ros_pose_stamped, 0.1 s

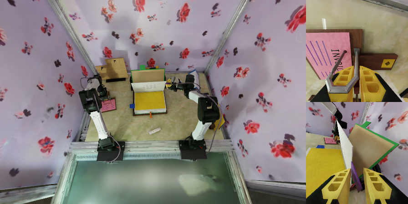R 445 -131 206, 42 89 -18, 87 -34 36, 25. L 424 416 35, -1 -1 -100, 98 21 -1, 10. Camera -167 -2 963, 50 -1 -86, -2 -100 0
right_pose: {position: {x: 0.4447, y: -0.1313, z: 0.2065}, orientation: {x: -0.561, y: -0.524, z: -0.596, w: 0.235}}
right_gripper: {position: 0.0248}
left_pose: {position: {x: 0.4237, y: 0.4158, z: 0.0351}, orientation: {x: 0.627, y: 0.779, z: -0.006, w: 0.000}}
left_gripper: {position: 0.0098}

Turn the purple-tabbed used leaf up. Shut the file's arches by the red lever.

right_pose: {position: {x: 0.4747, y: -0.1284, z: 0.2070}, orientation: {x: -0.638, y: -0.437, z: -0.550, w: 0.315}}
right_gripper: {position: 0.0239}
left_pose: {position: {x: 0.4289, y: 0.4175, z: 0.0608}, orientation: {x: 0.627, y: 0.779, z: 0.018, w: 0.016}}
left_gripper: {position: 0.0338}
